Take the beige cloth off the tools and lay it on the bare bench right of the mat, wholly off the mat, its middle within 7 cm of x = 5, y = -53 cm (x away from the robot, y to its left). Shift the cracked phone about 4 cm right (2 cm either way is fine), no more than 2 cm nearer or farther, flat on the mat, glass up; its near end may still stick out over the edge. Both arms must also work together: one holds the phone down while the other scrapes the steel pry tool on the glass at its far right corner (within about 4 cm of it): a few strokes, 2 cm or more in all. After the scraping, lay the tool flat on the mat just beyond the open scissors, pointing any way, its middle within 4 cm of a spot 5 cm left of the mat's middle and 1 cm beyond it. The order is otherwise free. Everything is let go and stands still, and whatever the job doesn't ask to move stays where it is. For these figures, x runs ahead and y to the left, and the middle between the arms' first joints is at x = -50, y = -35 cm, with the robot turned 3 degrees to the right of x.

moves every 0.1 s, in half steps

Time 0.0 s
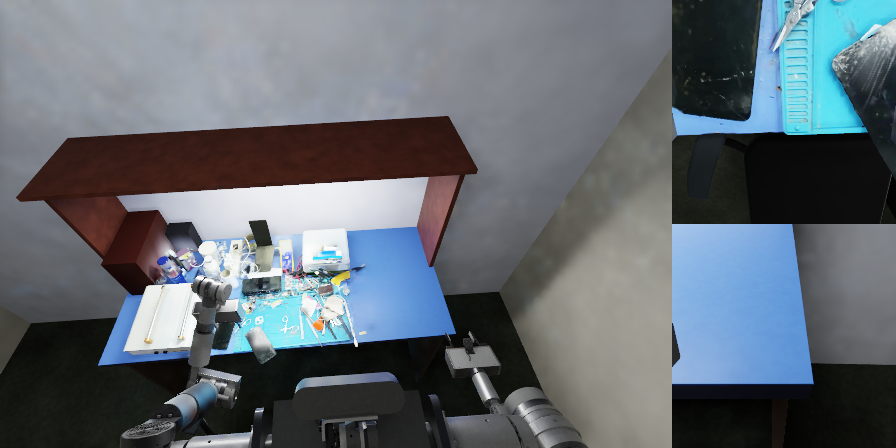C548 R602793372497539592600496505080e615765224 L389788380499600501600501504080e385765322

R471498510494500501500 L502502498500488500460
R443490524488502502500 L503508492498476500460
R414478537487504506500 L508512487498468498465
R399474545485504508500 L510512485498460498484
R386468551483506508500 L512514484498456498500
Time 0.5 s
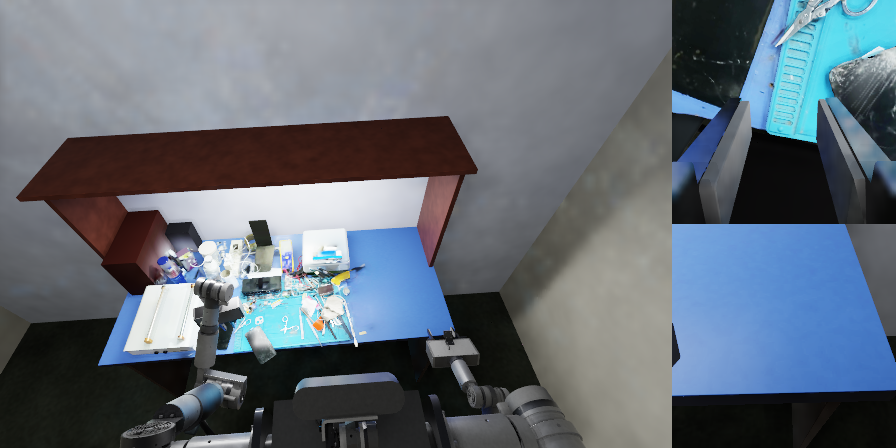C548 R583794377499554584600497503080e591775237 L389789379499600502594501533024e391767321

R378468554483506508500e327524613 L512514484498454498500
R372466555483504510500 L512514484498456498500
R372468553481504511500 L514514484498456498500e526510486
R370470553481504511500e401488620 L514516484498454498500e524510487
R370474553481502509500e429486620 L510516485498454500500
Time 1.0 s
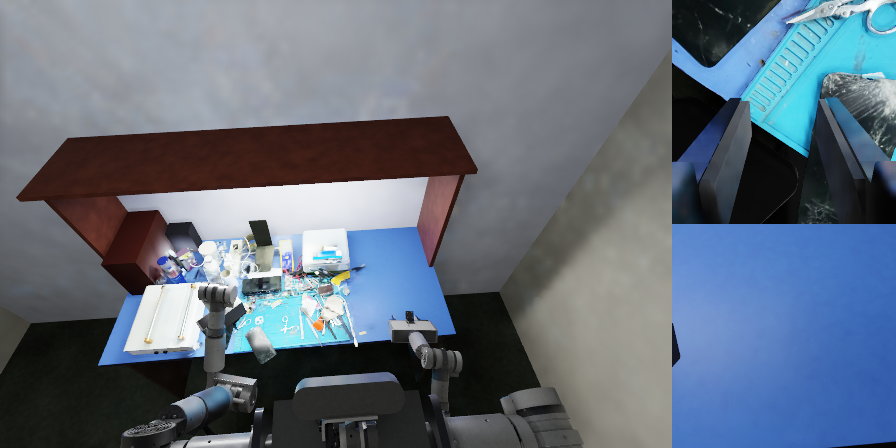C548 R551790389499571570600503498080e556775266 L392792376499600501570500571024e399769318

R378478556482502504500 L512514484498454498500
R374484553481502509500 L514514484498456498500
R371490549479502509500e490486636 L512514484498454498500
R382494554480502505500e503480643 L514514484498454498500
R386494557482500502500 L514514484498456498500e520508485
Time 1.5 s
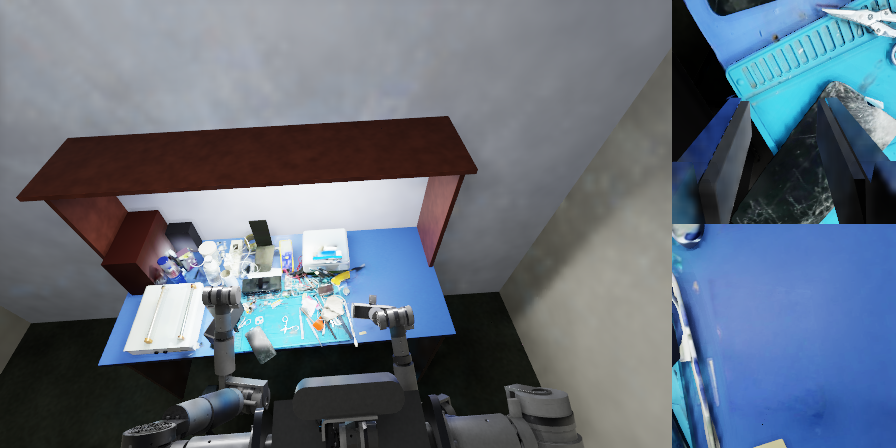C548 R519792400496585553599509493080e548769298 L394794374499600501532499595024e409770316

R384496555480502503500 L514516484500456498500e516508484
R385494549480502505500e496438636 L508516483498454500500
R396492550482500502500e499426631 L512514482498454498500
R417492545486500500500 L514514484498456498500
R432488539490502501500 L514514484498456498500e516506486
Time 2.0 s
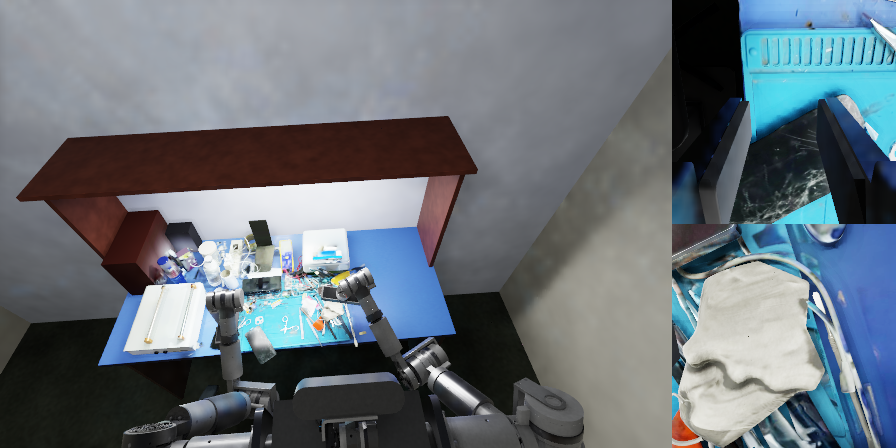C548 R491795410494593536599511488080e546754327 L397797371499600501488498599024e417771313

R460488521 L514514484497454496500e510508485
R494486513 L508514483498454498500
R498492502e517496520 L510514485498456500500
R498494502e521498523 L514514484498460498500
R505494509 L512512486498468498500e500508484
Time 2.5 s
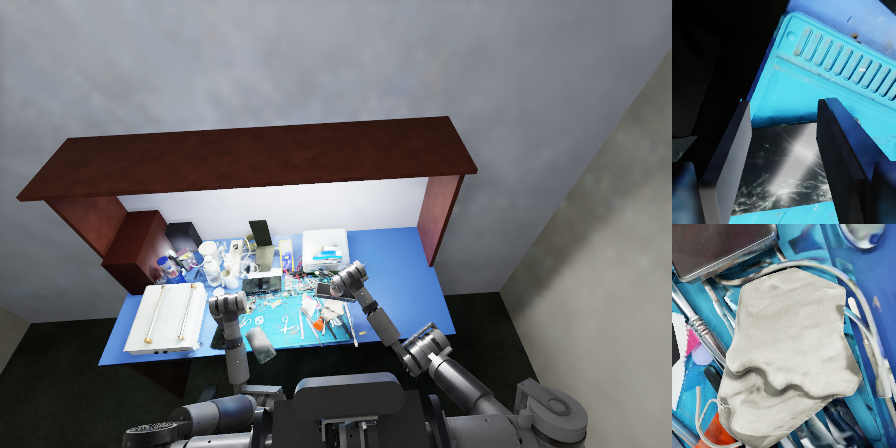C548 R488794412494593535599511488080e548749334 L399799369500600501448499586024e423771310

R501494504 L511510489498472498500e486512486
R498494502 L499508490498486500500
R498494502e505496509 L499506492
R498494502 L501504494
R501492504 L501504494
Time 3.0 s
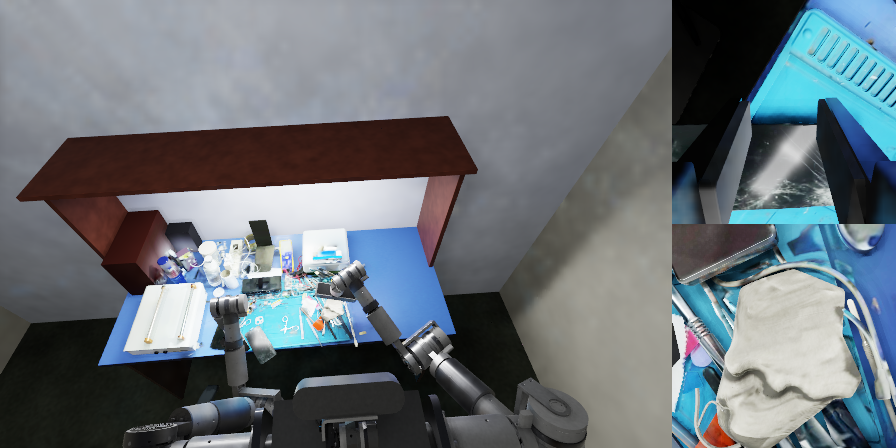C548 R488794412494593535599511488080e549749335 L399800368500600501441499580024e421772309

R498494502 L501504494
R498494502 L501504494
R498494502 L501504494
R498494502 L501504494
R498494502
R498494502
R498494500
R500496500
hold
R498512502 L500514502
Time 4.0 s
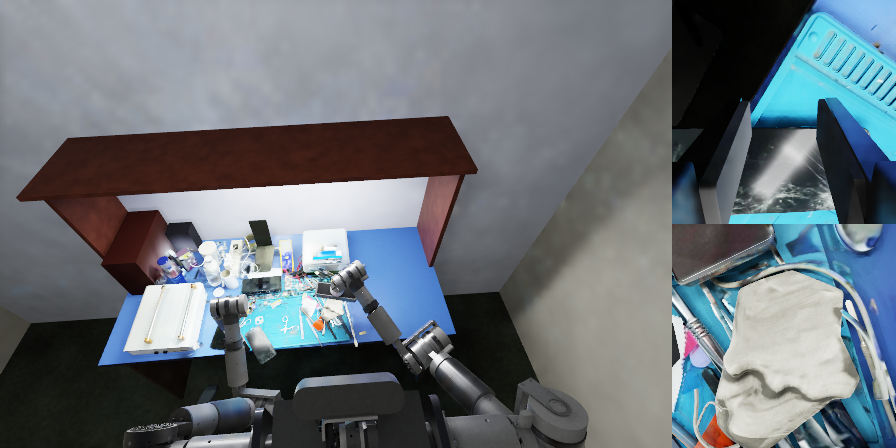C548 R488794412494593535599511488080e549749336 L400801367500600501441499581024e421773308

R497526504 L501528504
R495538505 L500532502
R495546505 L500534502e461518481
R496546503e511504505 L500534502e451520480
R496544503e511502509 L490534501
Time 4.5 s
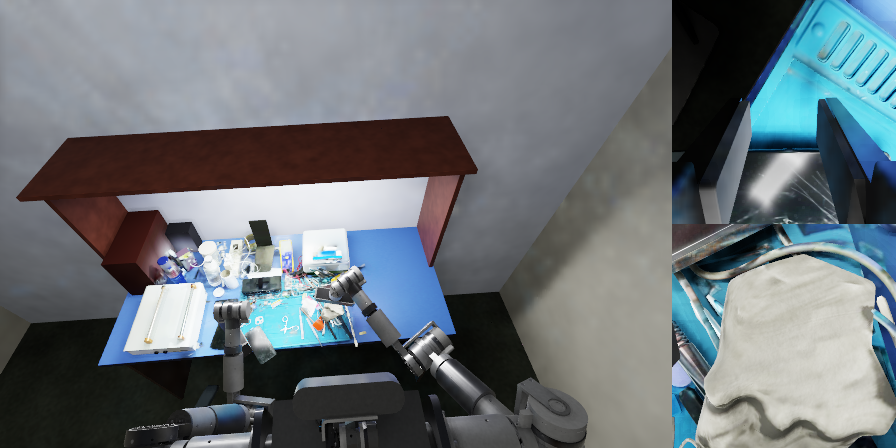C548 R486805413493593535599512488080e550750335 L400809369500600501441499580024e415776304

R501534508 L503518504
R500526502 L511504505
R500518500 L517500506e472504500
R500512498 L523500507e468506500
R500508498500502500484 L519502506
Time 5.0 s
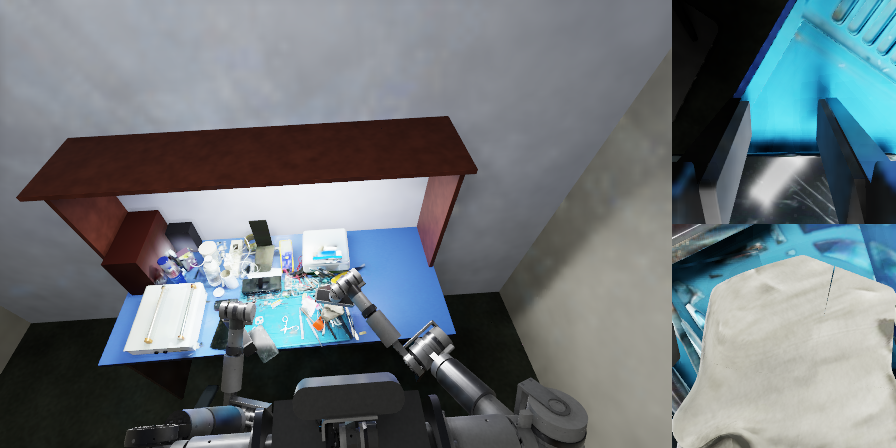C548 R487809414494593536599511488074e550751335 L404811370500600501440499580024e411777304

R500508500500502500484 L527500505
R496508501498500500495e508496511 L531500502
R496508501e510494513 L531500502e482504500
R503504504 L526500501e470504502
R502498502 L512500500
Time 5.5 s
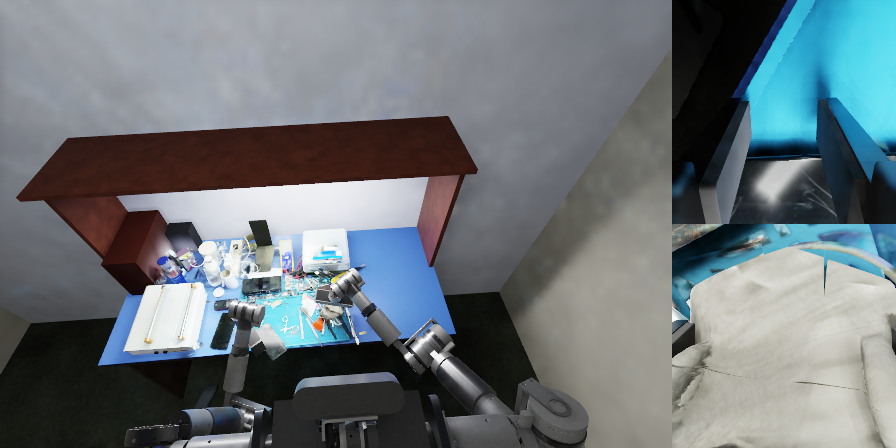C548 R486809414493593535599512488064e551750336 L411811371500600501441500580024e411777304

L508500501
hold
hold
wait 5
R508486501 L498492500
R518470502 L496482501
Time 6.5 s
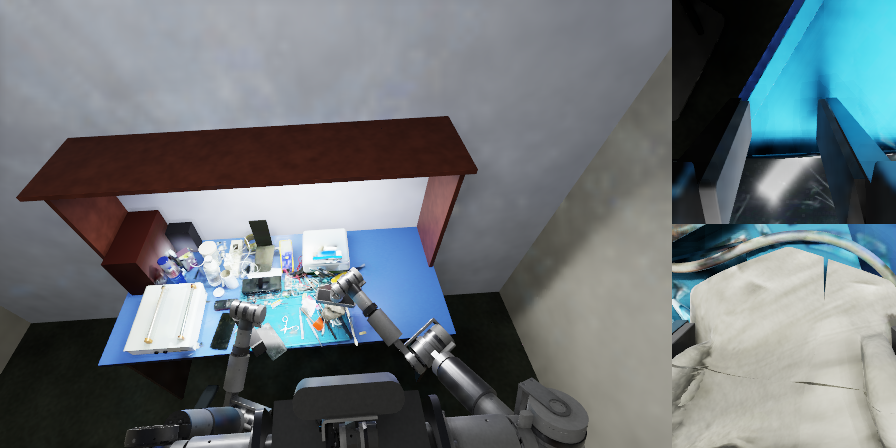C548 R488808413495594535599510487064e553751337 L412810370500600500441500581024e410777304

R531462506 L500478502503502496500
R539458509 L505478507507504491500e467500506
R558468511 L509484511508508487487e458502501
R574476512500498498500 L504488514510510485487
R593494516497498496500e567518517 L512492515513510478500
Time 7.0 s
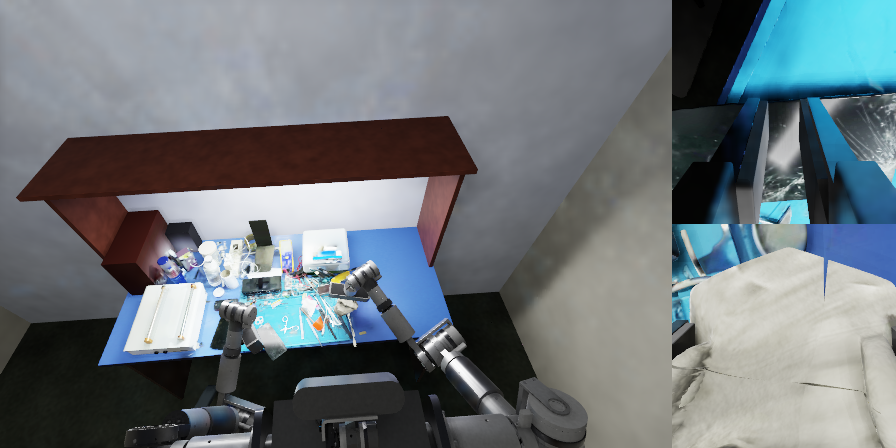C548 R503800415495594533599510489064e562754339 L415805373513599507447501585011e405777304

R603504519496498497500 L520496516515514474500
R603510519 L520498514515514474500e471508480
R593514516497500496500 L518498516515512474500e467508478
R576522512 L512500513513510478500
R560524510500500498500 L514502512511510478500
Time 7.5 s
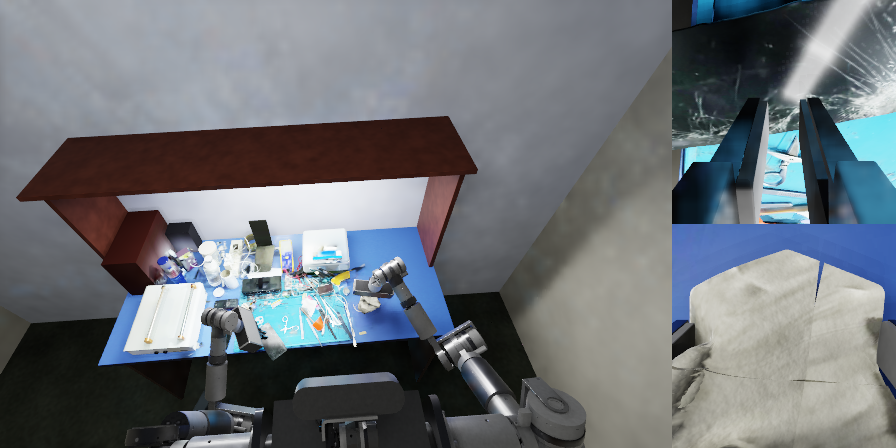C548 R525804418497595531599506491064e578759341 L421804378538591518458500591011e400779299

R541528505 L513504510508508483500
R529530504 L511506507507504489500
R520528501 L510508503503504494500e484504488
R516522502 L506510499e481502492
R508512501500500500516 L500510500
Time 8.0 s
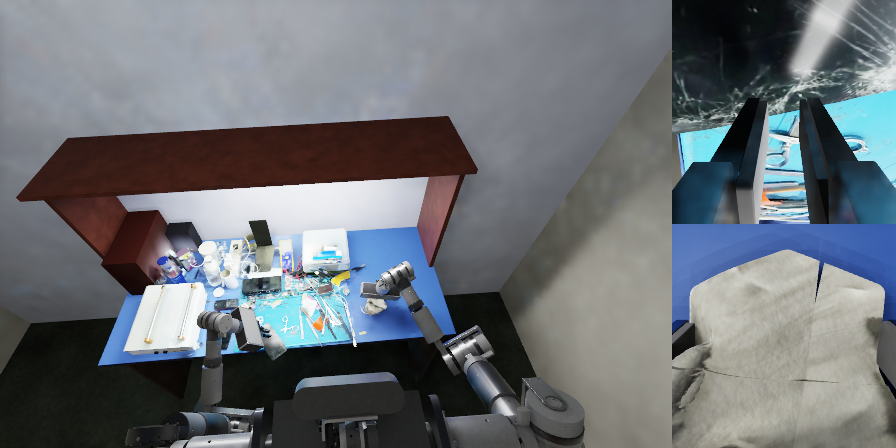C548 R532810419497595531599506491070e583762339 L424805380546587520462499592011e398780297

R502502500500500500516 L502508500
L502504500
hold
hold
hold
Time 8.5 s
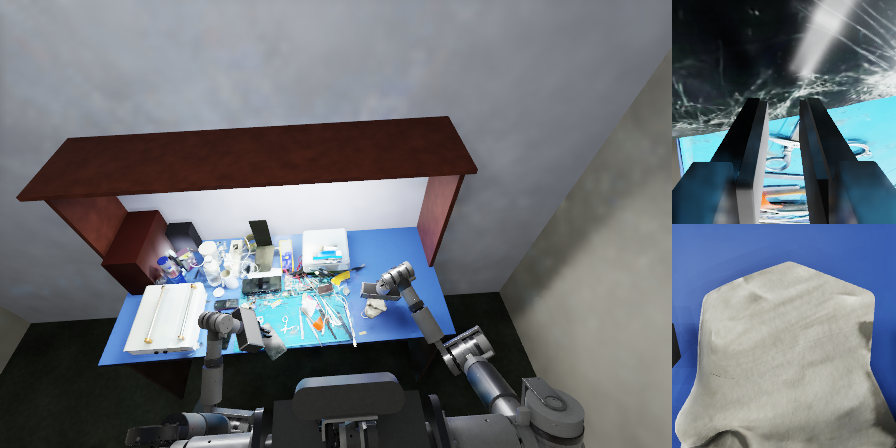C548 R532810419497595531599506491079e583762338 L424806379546587520462499592011e398780297

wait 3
R500484500 L500502500
R500466498
R493456491502496500500 L500504500
R486454482504494499500 L500506500
R474460467508488499466 L500506498
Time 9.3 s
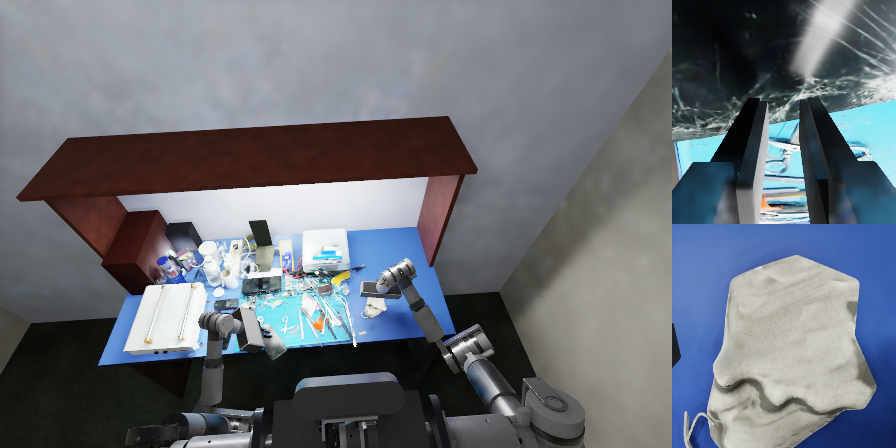C548 R530801416497595532600505494069e583762339 L424807380546587520462499592011e398780296

R464466456510482499466 L500504498e485502492
R454482439512478496487 L500504500e485502492
R444490427516472496500 L496508499
R446502426514474496500 L498506500
R450508430512478498500e492534453 L500506500
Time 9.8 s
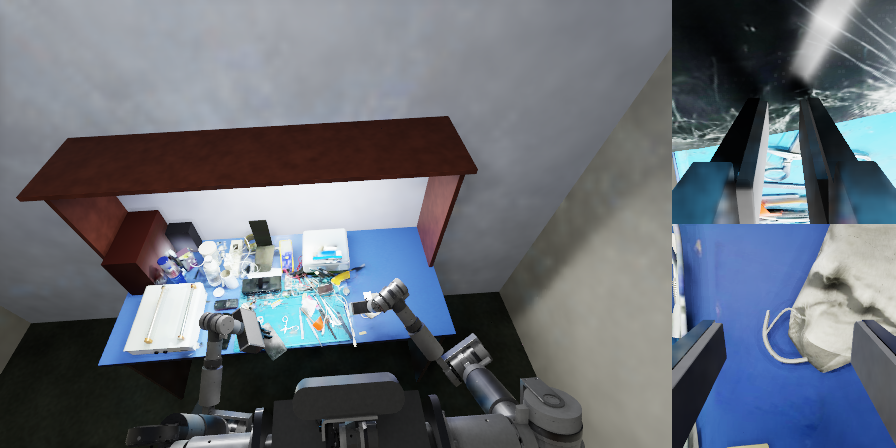C548 R518797400491590542599502516045e582768331 L424808380546587520462499592011e396780295

R460518441510482499500e492530455 L500504500
R467530450506488499500 L500502498
R482536468502494498500
R489536479
R494528489
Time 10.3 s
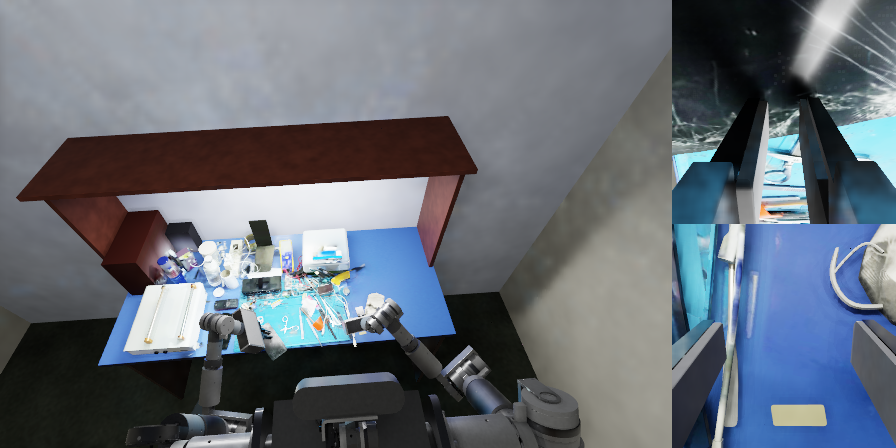C548 R511804390488588546597500525045e582773323 L424809379546587520462499592011e396780295

R497524494
R500512498
R502504498 Le491500495
Le492500497
hold
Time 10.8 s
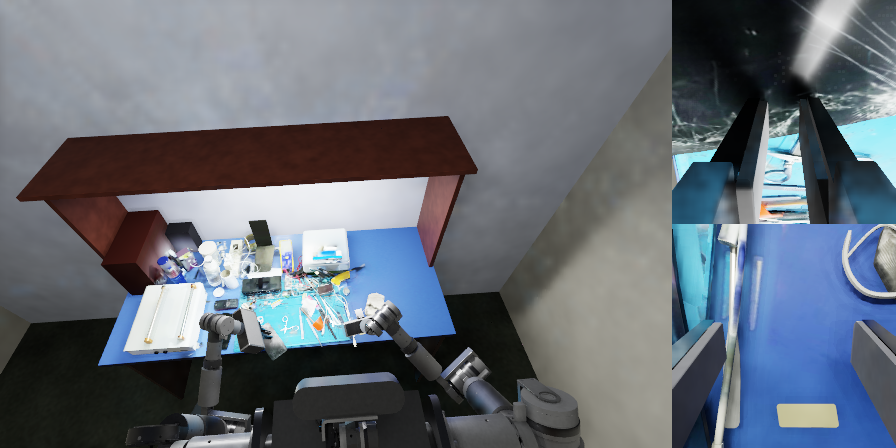C548 R511806390488588545597500525045e582774322 L424809380546587520462499592011e395780295

hold
hold
R498504498500500500477
R498508498500500500477
R498512498500498500495
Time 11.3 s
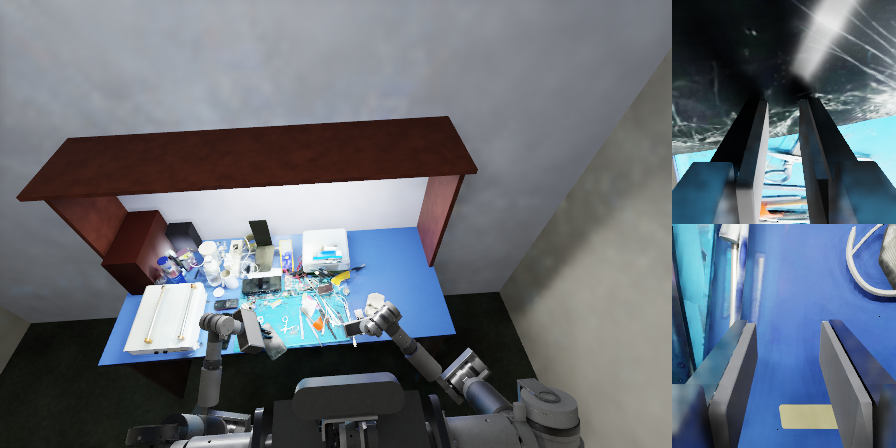C548 R510807390488588546597500525022e582774321 L424809380546587520462499592011e395780295

R500512498
R502512498
R500514498
R500512498
R500508500
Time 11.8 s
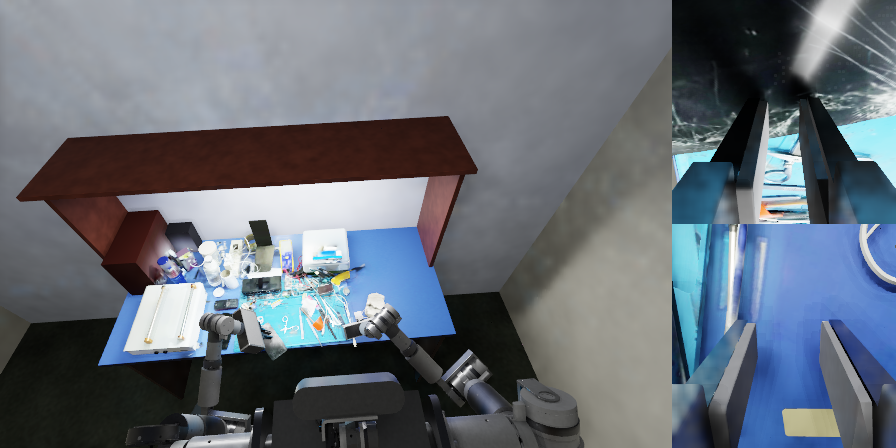C548 R510810389488588545597500526022e583775320 L424809380546587520462499592011e395780295

R500504500500500500519
R500502500500500500519
hold
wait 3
R500502500
R500504500
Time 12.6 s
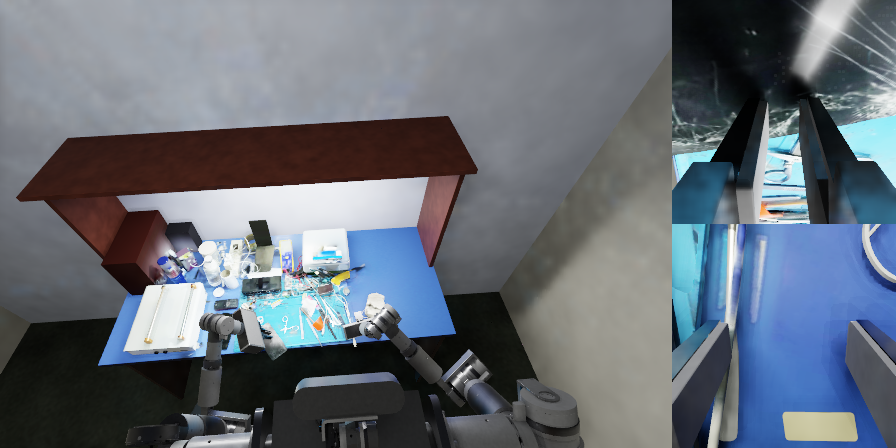C548 R510811389488588545597500526041e583775320 L424809380546587520462499592011e395780295

R500506500
R502508500
R502504500500500500468
R500502500500500500468
R500502498500500500487
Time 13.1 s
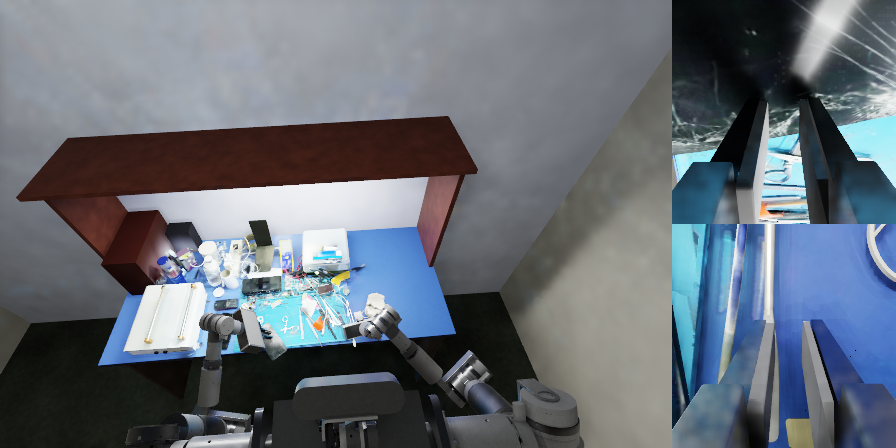C548 R510811390487588546597501525009e583775319 L424809380546587520462499592011e395780295

hold
hold
hold
R502488500
R502474500
R495480509498500500506
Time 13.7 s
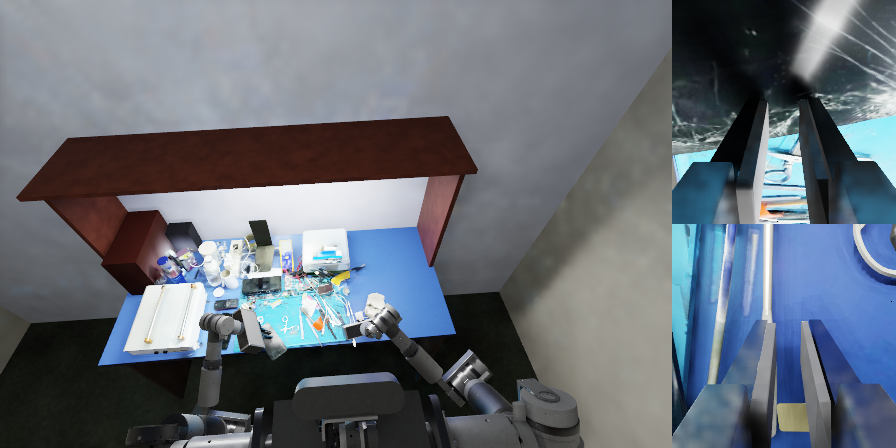C548 R511810389488589545597500525010e583775320 L424809380546587520462499592011e395780295

R488492520498500500506
R487498522
R488498520
R492500515
R493502511498500498500
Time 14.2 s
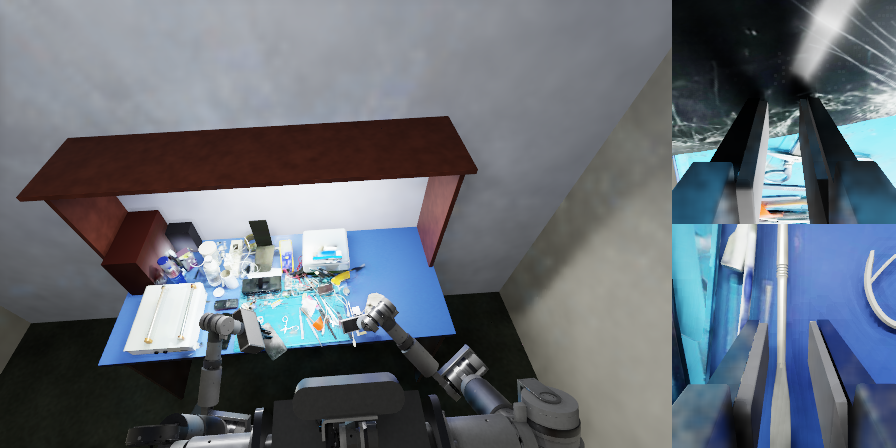C548 R508809394489589544597500525014e580772323 L424809380546587520462499592011e395780295

R497502504
R496498503
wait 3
R500504498
R501508496
R503510496
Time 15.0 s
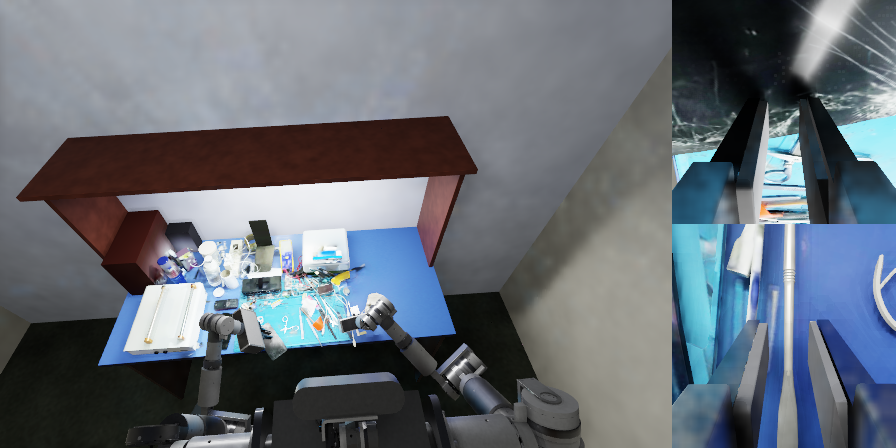C548 R507810394489589543597500525014e579772324 L424809380546587520462499592011e395780295

R503510496
R502510498
R500508498
R500506498
R500506500
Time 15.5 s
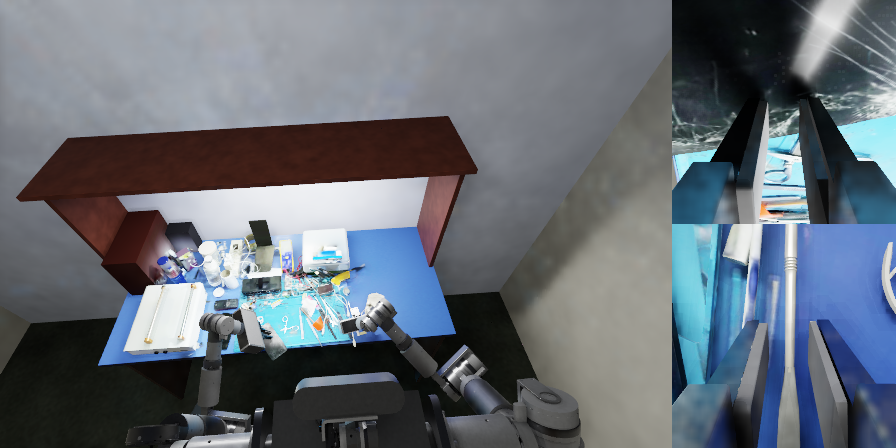C548 R507812394488589544597500526014e580773323 L424809380546587520462499592011e395780295

R502504500
R502504500
R500502500500500500485
R500502500500500500485
R500500500
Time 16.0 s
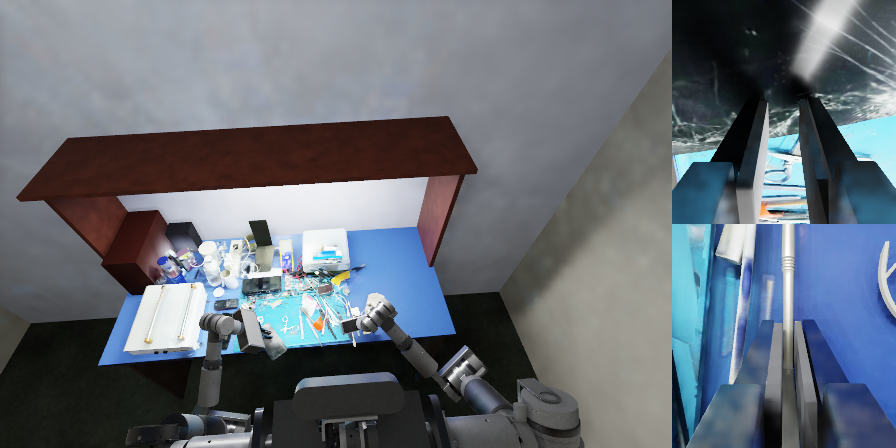C548 R508812394489589544597500526004e580773323 L424809380546587520462499592011e395780295

R502496498
R500500500
R500500500
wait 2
R500486500
R498474500
R486466502504492497496
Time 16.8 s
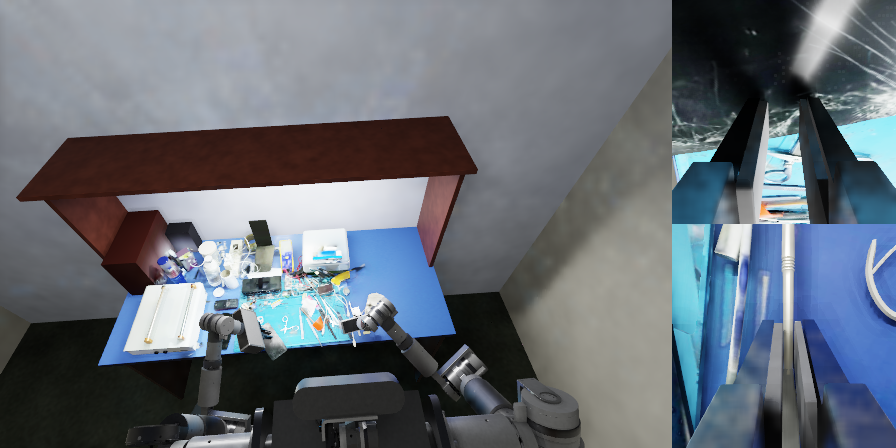C548 R508809393489589543596499526004e579772324 L424809380546587520462499592011e395780295

R474460501507482495496
R456462504511470491496
R442466506514462486496
R430468505518454484496
R422472504520446481496
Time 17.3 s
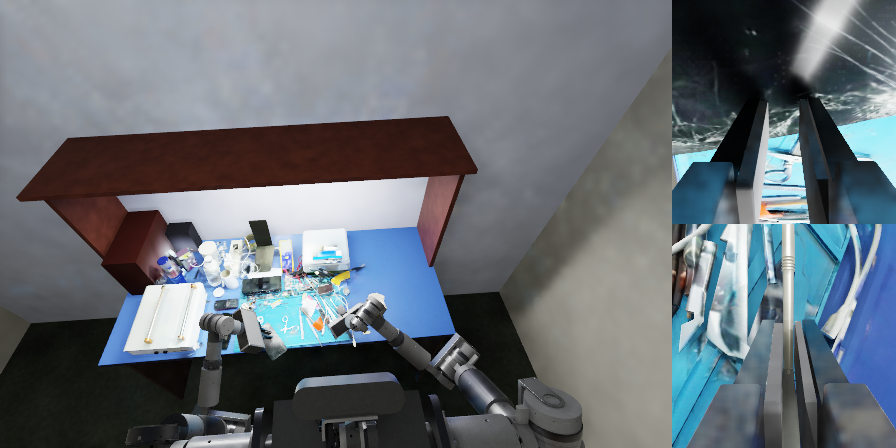C548 R494800394483585549580483557004e575766331 L424809380546587520462499592011e395780295

R420474504520446481496
R420476506520448481496
R420480506520446481496
R420484504520446481496
R424492506520448481496
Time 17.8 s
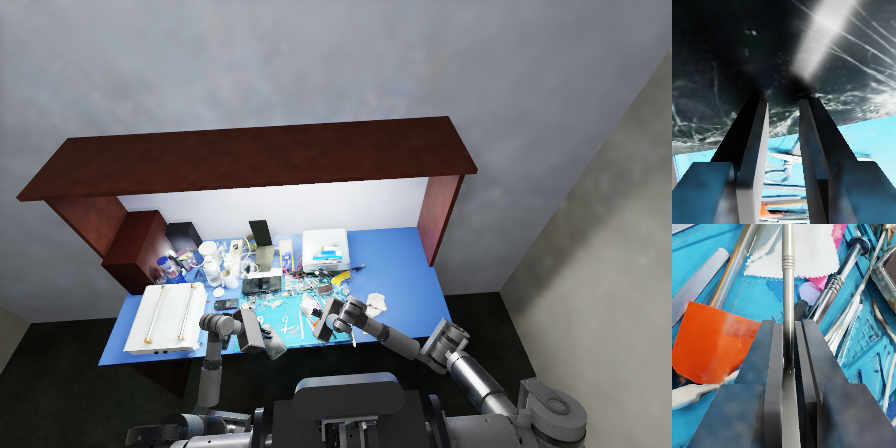C548 R472796395470580552536459584004e569758339 L424809380546587520462499592011e395780295

R424496506520446481496e468486502
R426500506520446481496e465492493
R423508498516448484496
R428508501516452484497
R434508505518454484497e458486489
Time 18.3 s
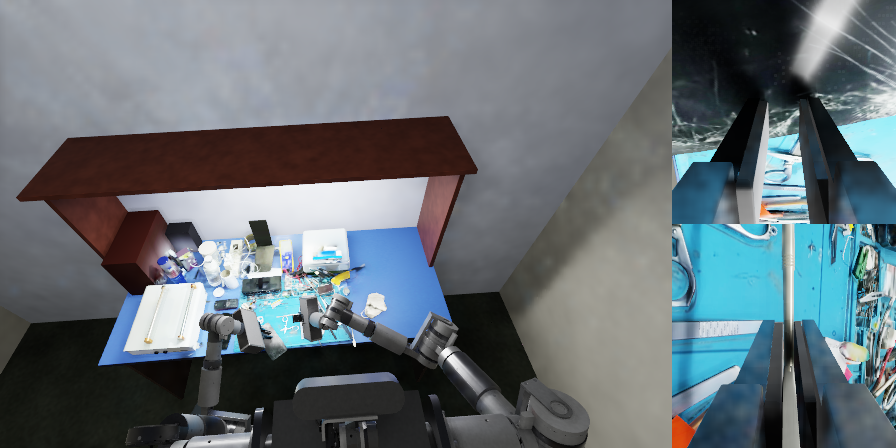C548 R452797397458577548483441579003e560753341 L424809380546587520462499592011e395780295

R444514503515464488497e456500473
R453524494507476493497
R469524494503486496497
R484524498502494498497
R492514499e485510478
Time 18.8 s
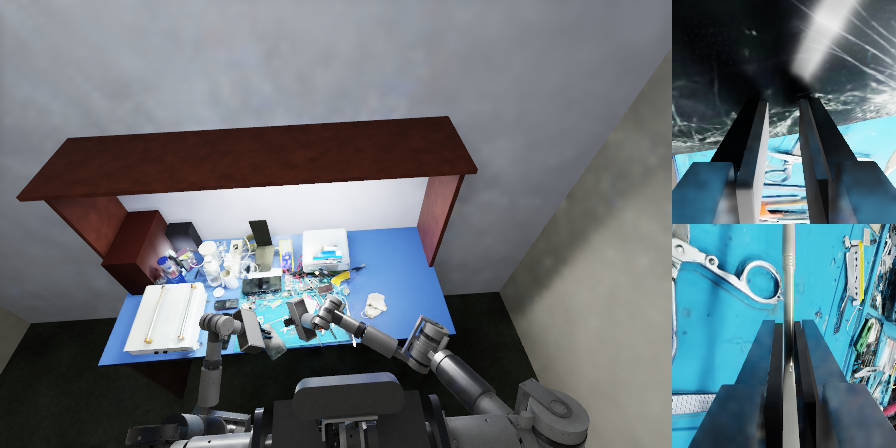C548 R443802397454576546466438571003e554752337 L424809380546587520462499592011e395780295

R498504498e489510481
R497502494
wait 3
R500502500
R500504502
R500506502
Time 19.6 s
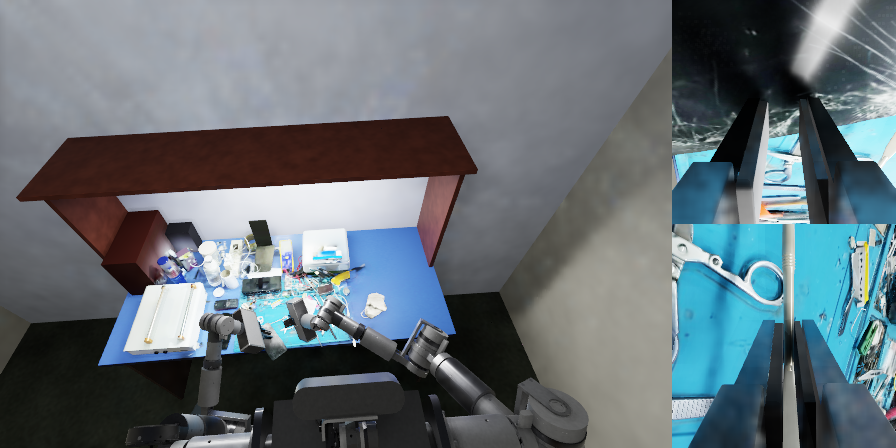C548 R443803397454576545466438571003e552753335 L424809380546587520462499592011e395780295

R498506502
R498506500e492506487
R500506498e492506487
R495506493
R491504493
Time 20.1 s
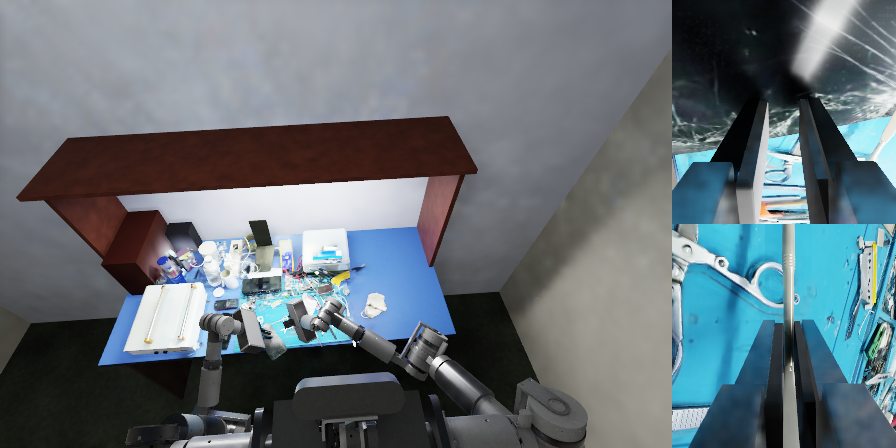C548 R442804397454576545466438571003e551754333 L424809380546587520462499592011e395780295

R489502491
R489502489
R489502489
R489500489
R498504498
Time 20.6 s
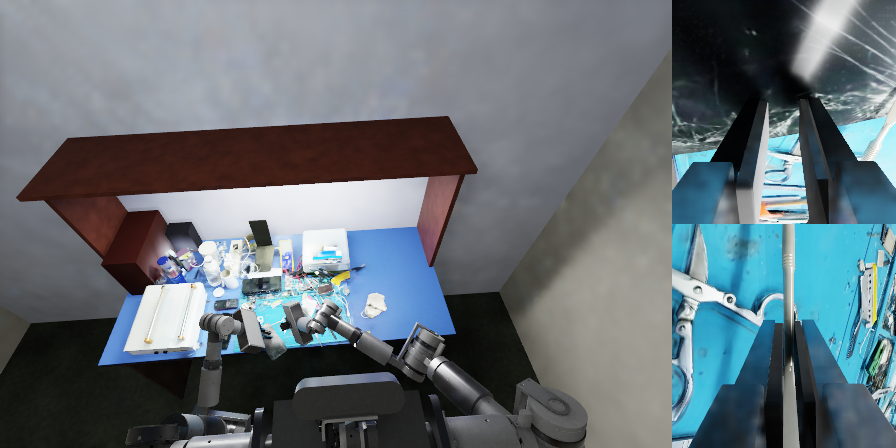C548 R439804394454576545466438571003e549754332 L424809380546587520462499592011e395780295

R505506505
R516504512
R522502517
R509502507
R491500493
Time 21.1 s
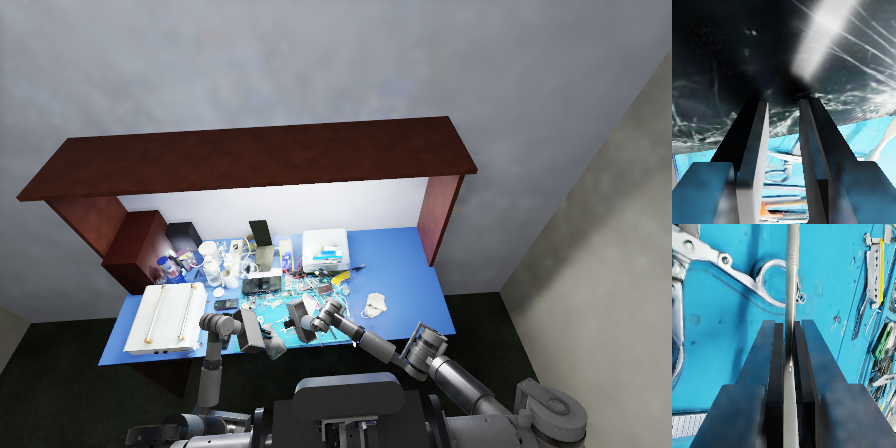C548 R442805396454576545466438571003e551754333 L424809380546587520462499592011e395780295

R482498486
R482498486
R495502495
R506506503
R516504512
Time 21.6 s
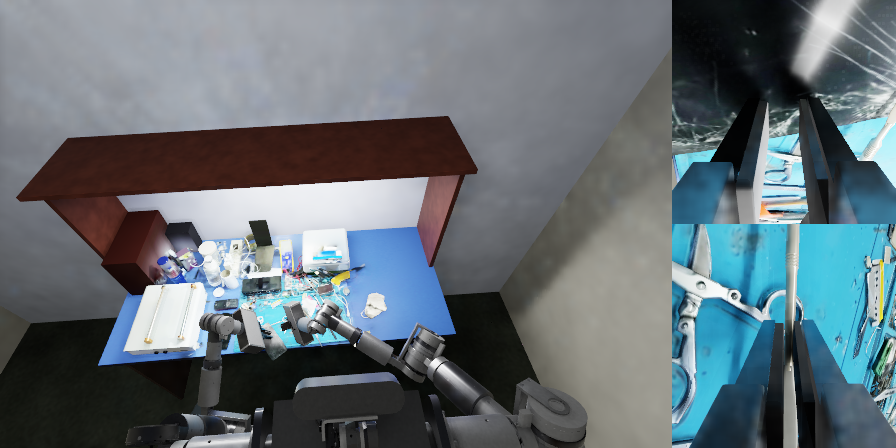C548 R440806395454576545467438571003e550754332 L424809380546587520462499592011e395780295

R520504518
R507502507
R491500493
R484498486
R482498486
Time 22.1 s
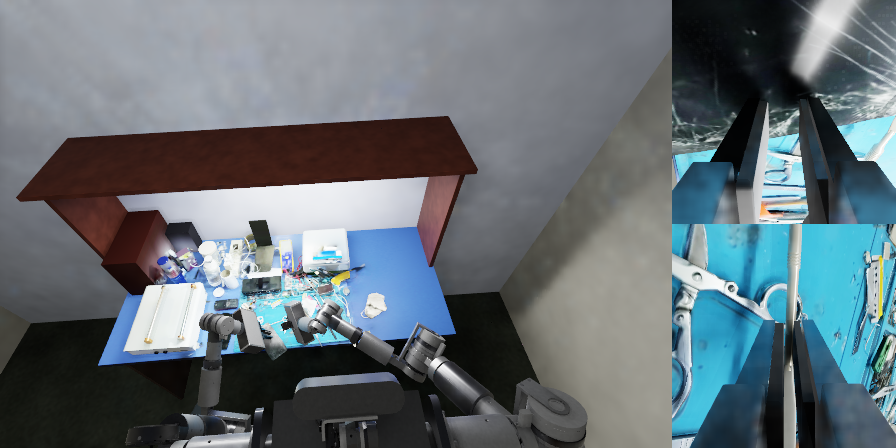C548 R440806395454576545466438571003e550754332 L424809380546587520462499592011e395780295

R489498491
R497498496
hold
hold
R500490502
R501478504498502500497
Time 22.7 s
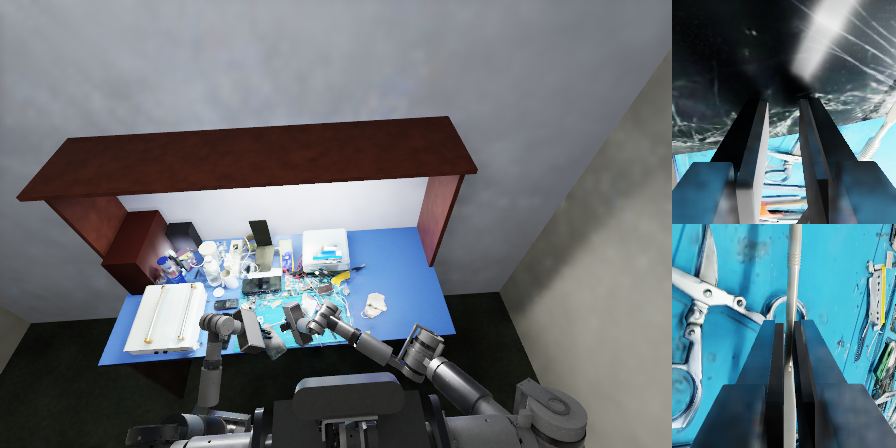C548 R440805394455577545466439571003e549754331 L424809380546587520462499592011e395780295

R498474512495506507497 L500492500
R494476517494508513497 L498480500
R493488527489514522497 L494470501
R490498534484518528497 L490462499
R492512533481518527497 L479454495
